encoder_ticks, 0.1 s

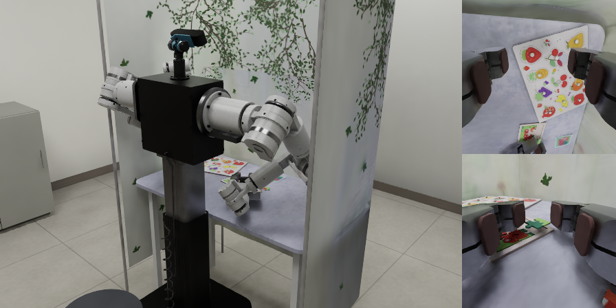R joints -46 95 119 90 133 101 128, 472 61 35, 80 59 -9, 59 -81 -5, 44. L joints 31 108 66 107 -136 135 -49, 442 434 117, 26 0 -97, 96 -3 26, 102. Camera -1083 -1141 869, 72 60 -34, 64 -77 0
1519,3127,3407,3073,3557,3194,3499,44,2402,3282,2796,3266,501,3589,1487,102

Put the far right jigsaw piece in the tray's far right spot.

1507,3129,3428,3062,3554,3184,3485,44,2402,3282,2796,3266,501,3589,1487,102
